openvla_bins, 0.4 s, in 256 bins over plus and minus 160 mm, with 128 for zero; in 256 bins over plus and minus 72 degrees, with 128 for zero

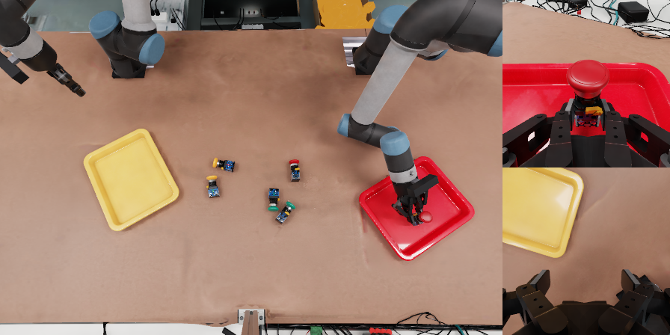R -532 -245 776, 3 29 96, -76 -61 21, 85. L 555 164 885, 42 86 30, -87 48 -15, 29. Camera 942, -1 -33 -94

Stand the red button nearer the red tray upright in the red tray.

128 128 128 128 128 128 255 128 128 128 128 128 128 0
